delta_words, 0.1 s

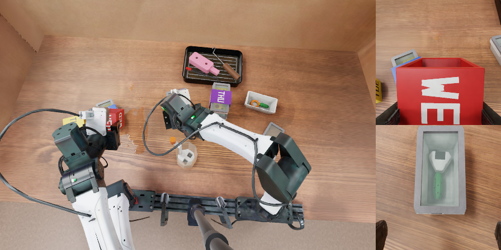R -14 742 338, -13 82 55, 97 0 23, 91. L -242 641 253, 4 58 82, 100 0 -5, 55. Camera 858, 1 93 37, 100 -1 0

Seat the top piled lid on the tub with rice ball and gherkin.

R down 4 tipaway 0 open 1 L right 0 close 41
